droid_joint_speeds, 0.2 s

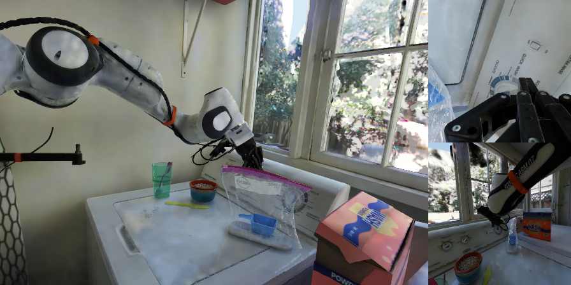R joints 29 46 -30 -76 7 151 80, 868 73 173, 56 -18 -81, 80 35 48, 0. Camera 260 -487 414, 56 81 -17, 83 -56 8

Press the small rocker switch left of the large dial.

[0.01, 0.15, -0.04, 0.14, 0.01, 0.02, 0.11, 1.00]
